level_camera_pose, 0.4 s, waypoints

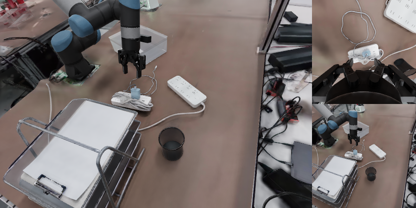R -161 475 598, -15 94 -30, 82 -5 -57, 70. Camera 624, -8 76 65, 99 11 0
R460619399485594470582495443070

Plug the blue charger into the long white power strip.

R462627396488593466596501471064
